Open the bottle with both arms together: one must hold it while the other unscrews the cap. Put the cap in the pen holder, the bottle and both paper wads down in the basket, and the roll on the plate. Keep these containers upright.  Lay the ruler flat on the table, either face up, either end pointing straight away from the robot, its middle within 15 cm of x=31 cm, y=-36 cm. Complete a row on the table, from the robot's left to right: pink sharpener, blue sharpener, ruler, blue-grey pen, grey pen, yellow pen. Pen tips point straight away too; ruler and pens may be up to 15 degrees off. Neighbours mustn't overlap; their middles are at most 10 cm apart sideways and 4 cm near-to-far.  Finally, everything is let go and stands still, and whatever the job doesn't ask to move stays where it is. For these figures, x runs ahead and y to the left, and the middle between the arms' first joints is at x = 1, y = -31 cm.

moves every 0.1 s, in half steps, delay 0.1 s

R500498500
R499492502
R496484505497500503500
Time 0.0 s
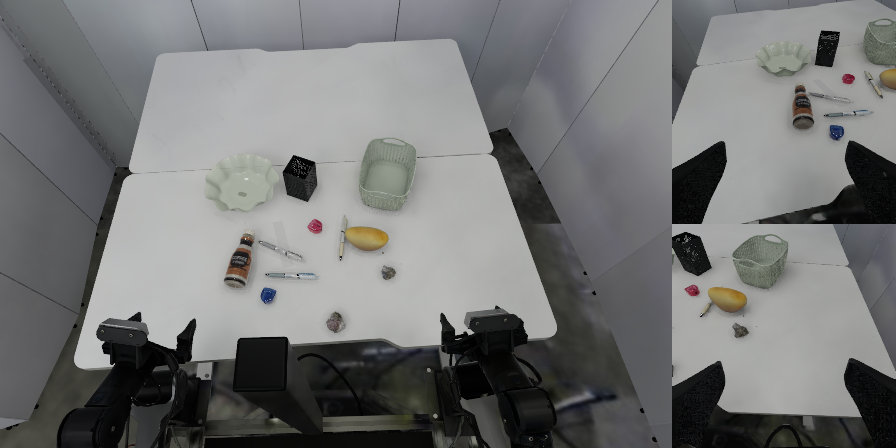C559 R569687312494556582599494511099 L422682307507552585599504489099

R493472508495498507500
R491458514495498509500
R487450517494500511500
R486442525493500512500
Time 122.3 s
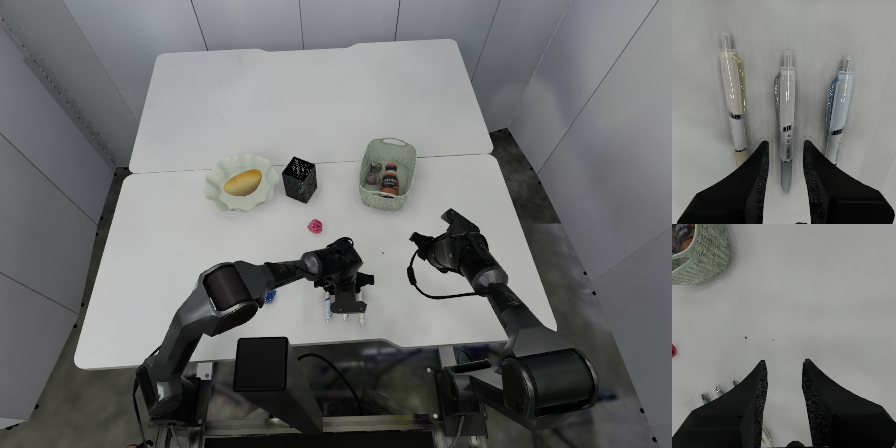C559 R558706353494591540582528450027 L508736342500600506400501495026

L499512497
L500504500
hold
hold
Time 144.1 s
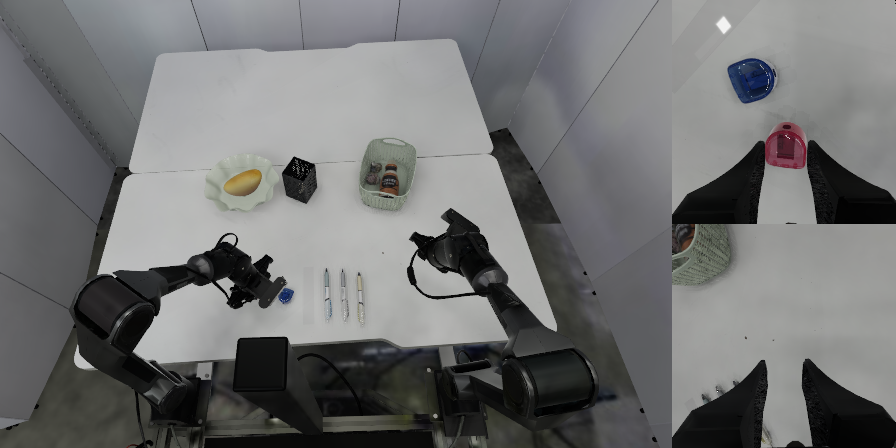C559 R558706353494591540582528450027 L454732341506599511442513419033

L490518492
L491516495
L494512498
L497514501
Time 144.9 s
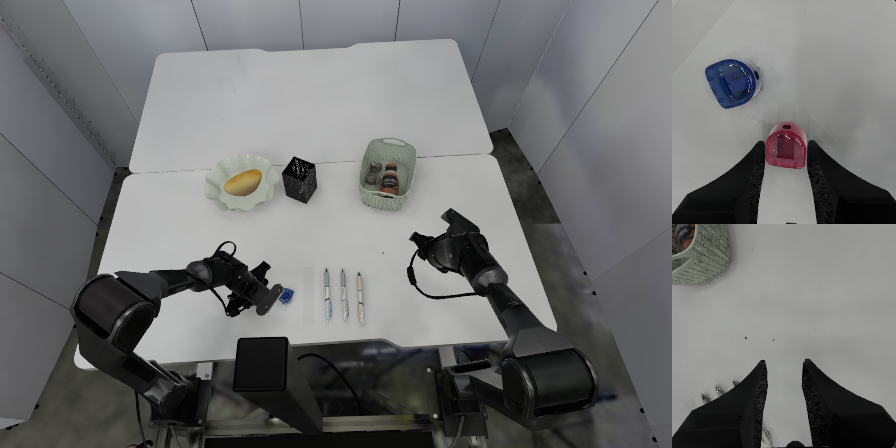C559 R558706353494591540582528450027 L452735339507599512443514419033

L496514500499500502513
L496512500499500504510
L496512499
L496512499
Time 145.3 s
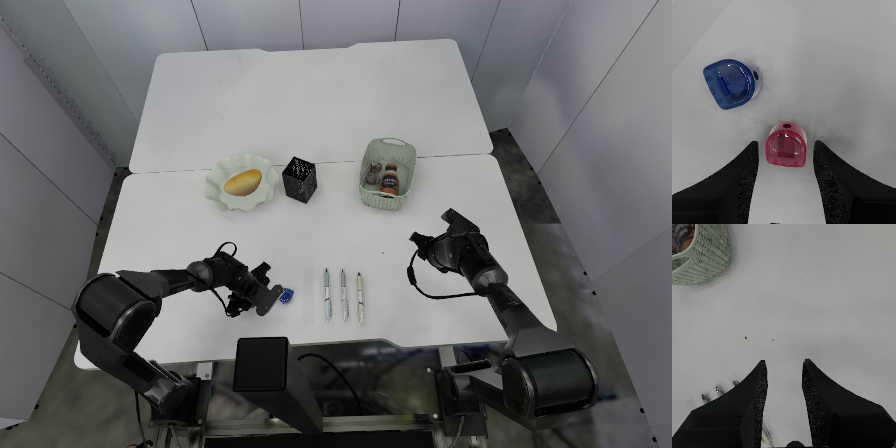C559 R558706353494591540582528450027 L452736339507599512442514420044

L498508499
L500506500
hold
hold
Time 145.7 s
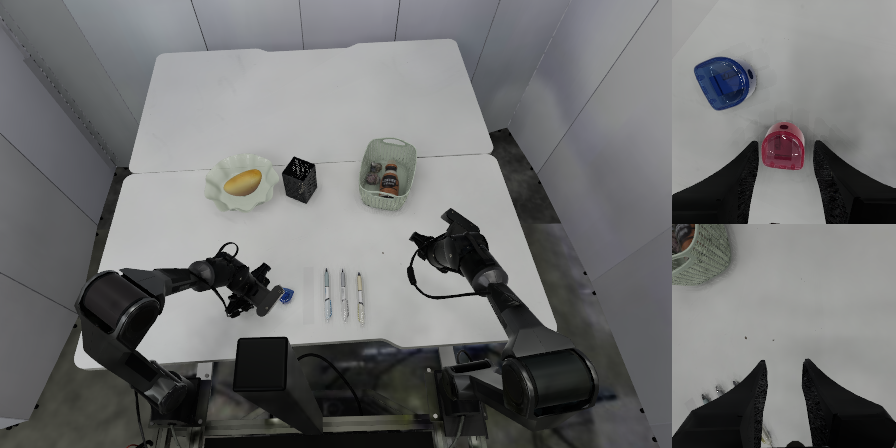C559 R558706353494591540582528450027 L452737339506599512442513419044

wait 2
L500490500
L500480500
L498456495
L497432492
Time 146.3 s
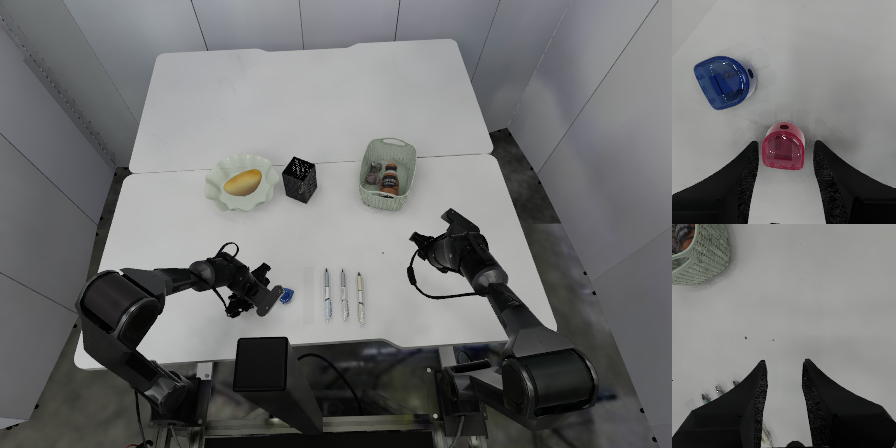C559 R558706353494591540582528450027 L452737339506599512443513419044

L490410481
L485400471
L480404462498502499516
L480412456498502499516
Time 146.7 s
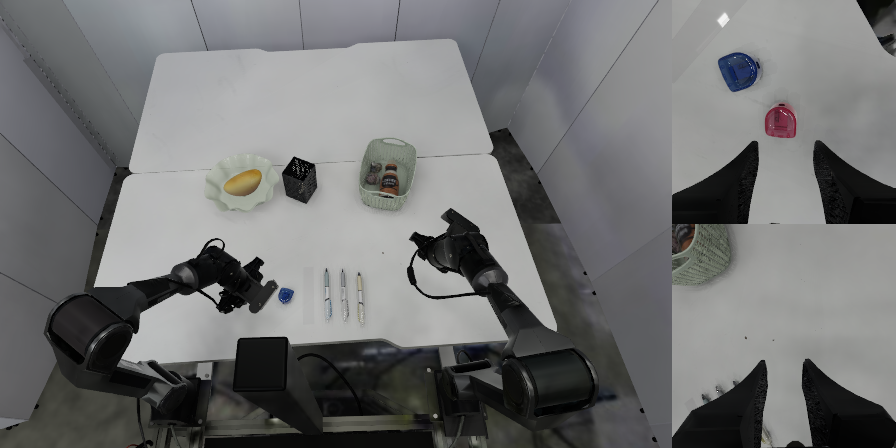C559 R558706353494591540582528450027 L449722336505599513443514419051

L486432463498502499509
L492450469
L499468480
L502480488
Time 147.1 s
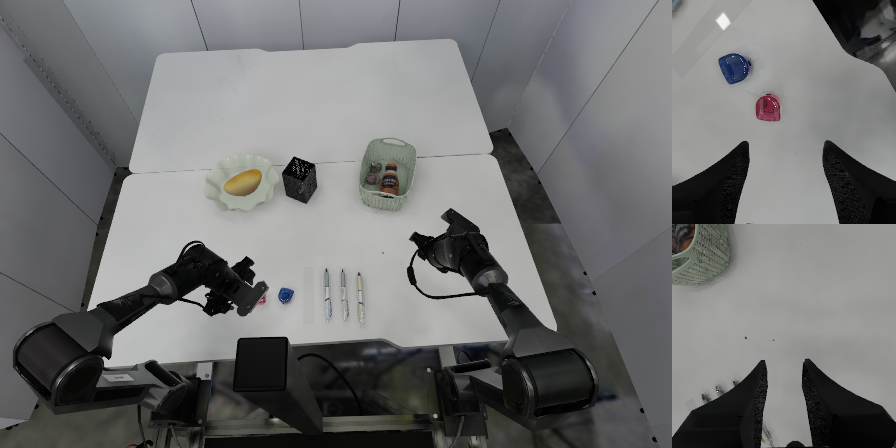C559 R558706353494591540582528450027 L446715332505599513443513419060

L505486493
L506486496
L506486496
L506488496
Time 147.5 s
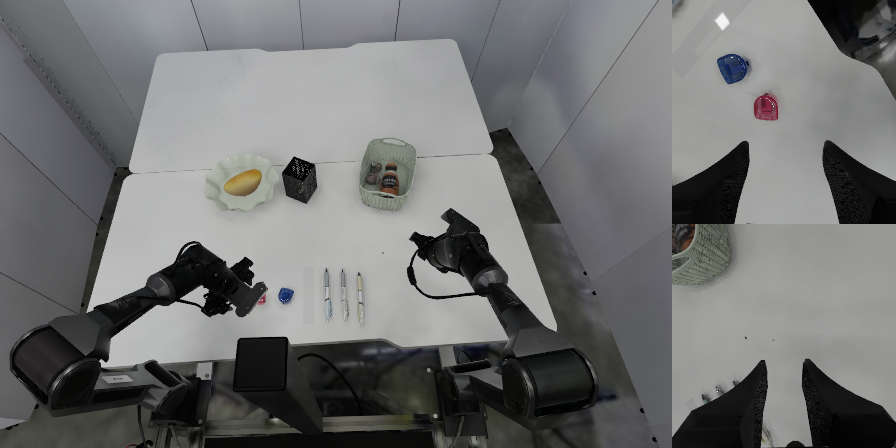C559 R558706353494591540582528450027 L446713331505599513443513419060

L504490495
L504494495
L503496499
hold
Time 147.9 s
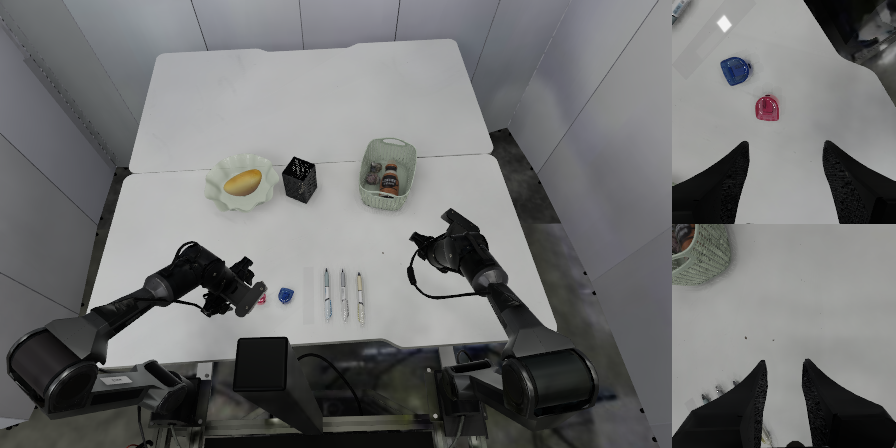C559 R558706353494591540582528450027 L447712331506599513443513419060

hold
hold
hold
hold
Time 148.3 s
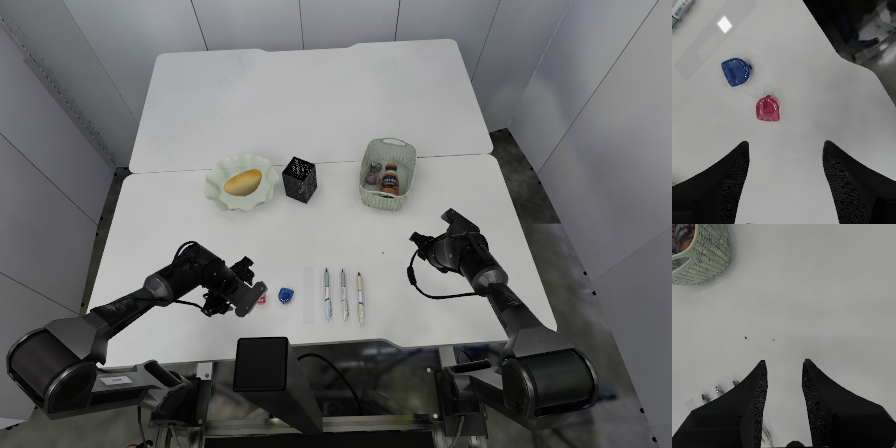C559 R558706353494591540582528450027 L447712331506599513443514419060

hold
hold
hold
hold
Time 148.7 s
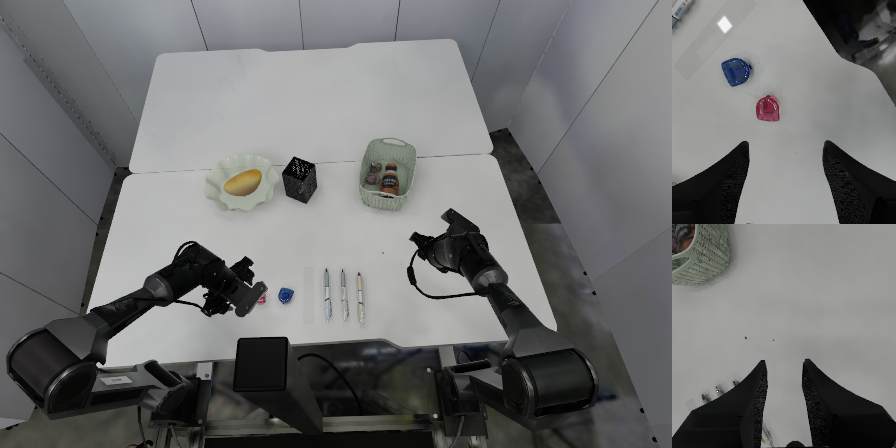C559 R558706353494591540582528450027 L447712331506599513443514419060

hold
hold
hold
hold
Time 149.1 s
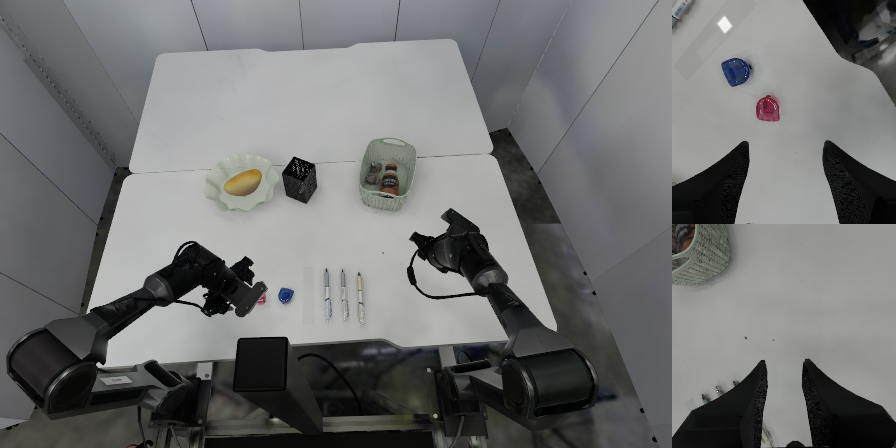C559 R558706353494591540582528450027 L447712331506599513443514419060

hold
hold
hold
hold
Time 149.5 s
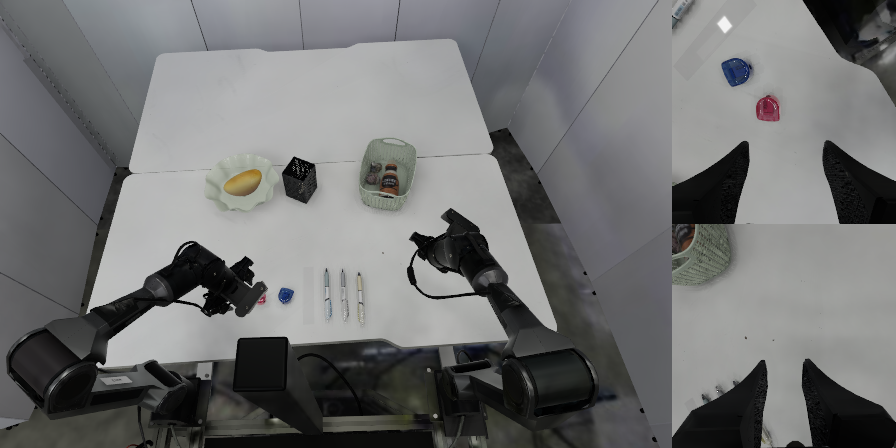C559 R558706353494591540582528450027 L447712331506599513443514419060

done
